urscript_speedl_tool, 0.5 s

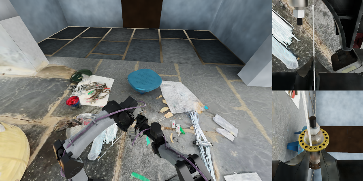R 1 656 406, -74 5 67, -2 -100 5, 17. L -66 642 302, 19 96 22, 76 -1 -65, 1. Camera 876, 0 71 70, 100 0 0

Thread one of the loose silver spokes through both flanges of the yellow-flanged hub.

speedl(in_tool([0.000, 0.000, 0.000, 0.00, 0.00, 0.00]), a=5) # right
rq_move(255) # right
speedl(in_tool([0.003, 0.003, 0.002, 0.00, -0.01, -0.01]), a=5) # left
rq_move(255) # left
